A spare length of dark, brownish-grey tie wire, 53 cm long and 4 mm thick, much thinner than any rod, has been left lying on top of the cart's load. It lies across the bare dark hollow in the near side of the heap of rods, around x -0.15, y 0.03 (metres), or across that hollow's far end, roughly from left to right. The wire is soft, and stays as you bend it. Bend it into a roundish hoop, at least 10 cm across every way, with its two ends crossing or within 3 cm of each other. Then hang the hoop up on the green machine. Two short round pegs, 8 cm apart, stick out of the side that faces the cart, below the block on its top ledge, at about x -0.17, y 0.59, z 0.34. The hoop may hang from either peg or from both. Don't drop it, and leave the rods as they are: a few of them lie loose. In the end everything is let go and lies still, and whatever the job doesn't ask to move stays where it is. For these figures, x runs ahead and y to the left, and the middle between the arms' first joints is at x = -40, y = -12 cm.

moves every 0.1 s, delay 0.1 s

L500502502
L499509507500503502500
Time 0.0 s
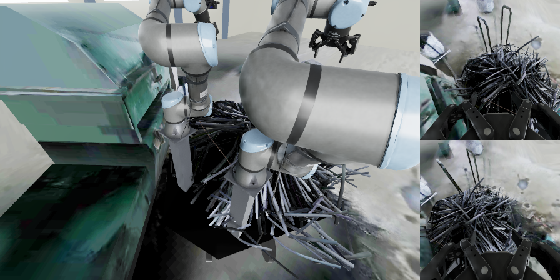C540 R619550434533586539575502433088 L503552539531587538576501435088

L499519515501506505500
L498533525502511508500
L498547534502515511500
L498563541503520514500
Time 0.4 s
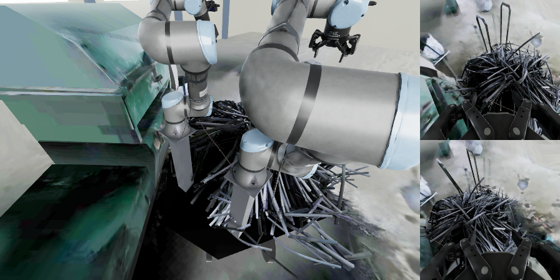C540 R619550434533586539575502433088 L503556543530588537573504432088

L500578545503524517500
L502593546503528520500
L504607544503532523500
L506619539503536525500
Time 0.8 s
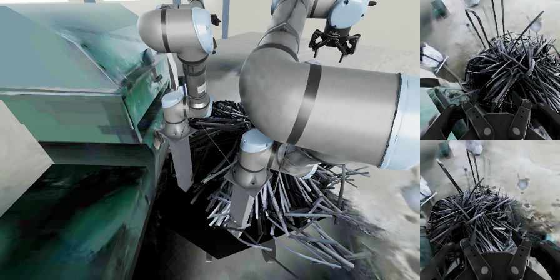C540 R619550434533586539575502433088 L502574553524591534558515420088

L507629530503539526500
L506601520502531520500
L507605510502532521500
L506610500502534522500
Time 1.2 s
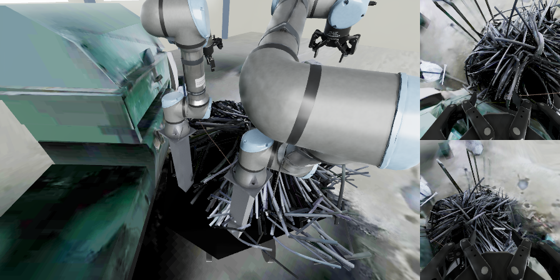C540 R619550434533586539575502433088 L504602562515594531528526408088

L506620490502539525500
L504627478501543527500
L502598478501534522500
L499596468500535522500
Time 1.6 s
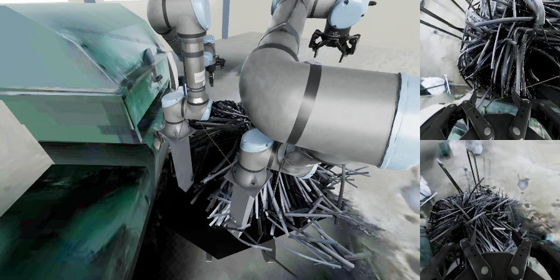C540 R619550434533586539575502433088 L505629561506596529494529405088

L496592459499536523500
L492593449499540525500
L487590440498542527500
L483582434498543527500
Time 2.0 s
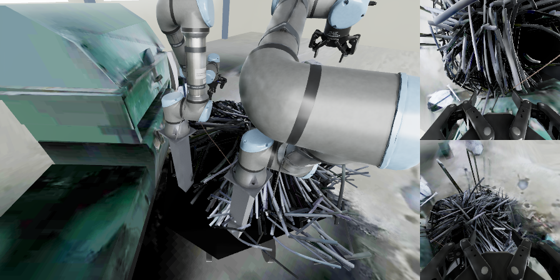C540 R619550434533586539575502433088 L505652552496596529460525412088

L478570431497542526500
L475557431497540525500
L473544434497537523500
L473533440497533522500
